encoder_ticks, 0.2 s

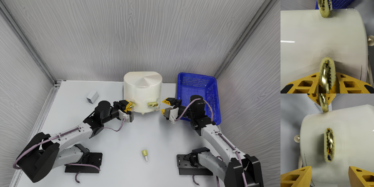R joints 13 61 28 3 -47 -76, 256 -123 192, 41 85 -33, 65 -2 76, 44. L joints -36 69 23 28 16 70, 267 64 169, 58 -75 -31, -51 -4 -86, 16. Camera -103 18 930, 51 -1 -86, 2 -100 3
2199,2737,2367,2082,1515,1187,44,1641,2838,2306,2363,2233,2841,16

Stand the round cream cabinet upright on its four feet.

2234,2754,2357,2122,1548,1218,45,1642,2837,2308,2364,2244,2839,0
